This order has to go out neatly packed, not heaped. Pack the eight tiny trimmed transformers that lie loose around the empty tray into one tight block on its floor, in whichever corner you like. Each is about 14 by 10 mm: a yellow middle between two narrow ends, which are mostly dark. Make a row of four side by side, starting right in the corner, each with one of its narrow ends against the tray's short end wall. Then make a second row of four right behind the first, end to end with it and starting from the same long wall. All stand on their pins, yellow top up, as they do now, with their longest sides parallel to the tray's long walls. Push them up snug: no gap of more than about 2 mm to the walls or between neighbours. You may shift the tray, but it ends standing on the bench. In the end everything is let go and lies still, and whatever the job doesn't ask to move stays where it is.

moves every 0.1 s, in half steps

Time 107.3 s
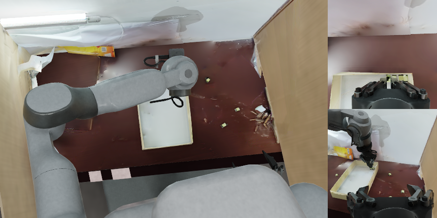C580 R556783266468551580593503535090e612667166 L506834335491596527599508508010e434728285

L507500506500500500506
L503500503500500500506
hold
L505500497e497510495
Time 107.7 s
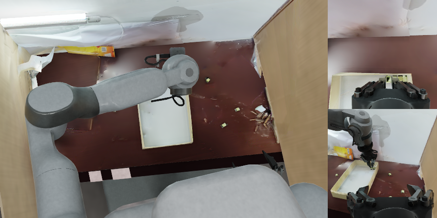C580 R556783266468551580593503535090e612667166 L506834336490596527599508508015e435728285

L505500497e497510495
L503502497
hold
hold
L501484496
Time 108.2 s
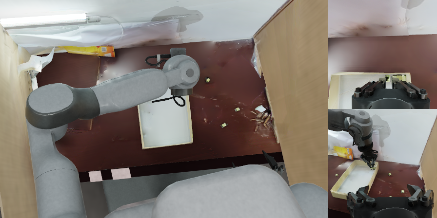C580 R556783266468551580593503535090e612667166 L506833335490596527599508508015e435729285

L500470492
L491474496502502500500
L482488500502504502500
L475500501501504504500
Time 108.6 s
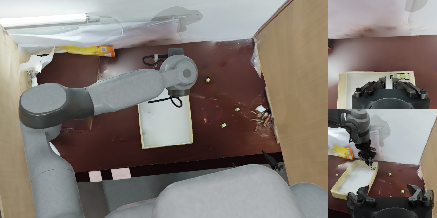C580 R556783266468551580593503535090e612667166 L504830334490596527599509507015e432727285

L477506501501504506500
L485516501
L495520505
L502522502
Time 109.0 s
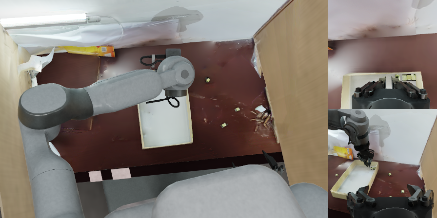C580 R556783266468551580593503535090e612667166 L501833335488595528599511505015e432728284

L502518500
L504510501e504518493
L510504502e506516493
L514502501
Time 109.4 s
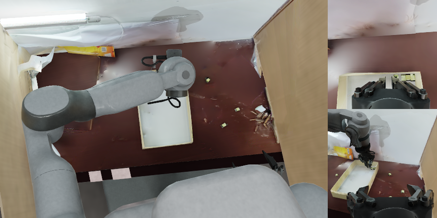C580 R556783266468551580593503535090e612667166 L502835335488595527599511505015e433730284

L512500501
L510500500
L512500503
L508500502
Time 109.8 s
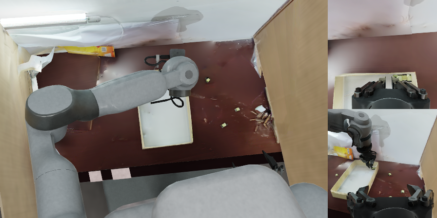C580 R556783266468551580593503535090e612667166 L504835335488595528599511505015e435730284

L504500501
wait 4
L496498499
L492496498
L493482494
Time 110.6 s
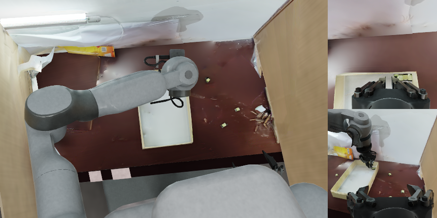C580 R556783266468551580593503535090e612667166 L503834335488595527599511505015e434730284

L499468494
L504456491496506499510
L503452486491512502510
L494462489490522508507
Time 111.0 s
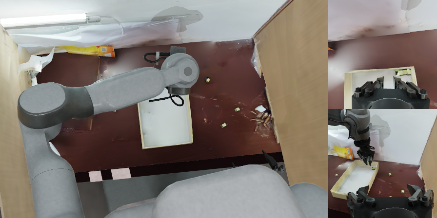C580 R556783266468551580593503535090e612667166 L503827332488596524599512501023e432727285

L492474488490530510500
L487482487489532512500
L486482489489532512500e513440525
L486482489487530512500e516432528
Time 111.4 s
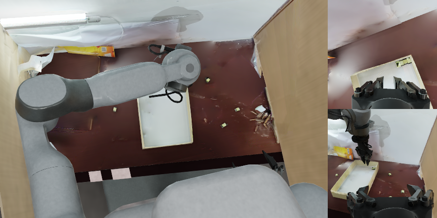C580 R556783266468551580593503535090e612667166 L501823328485597518595519474024e434717289

L481480492489532512500
L474484486487532512500
L472484479486532509500e535382528
L454482476490520506500
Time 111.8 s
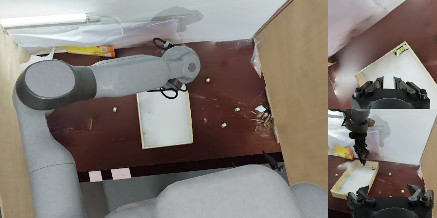C580 R556783266468551580593503535090e612667166 L497819324483598511585520452024e437701293

L427482476494512507500
L434494463491508502500
L437494468497496497500
L434500465497484493500
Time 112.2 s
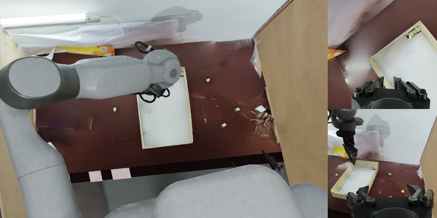C580 R556783266468551580593503535090e612667166 L484818318483598508586518452024e430690291

L436502464497482493500
L442504465500480492500
L440504464500476492500
L448504468499480494500
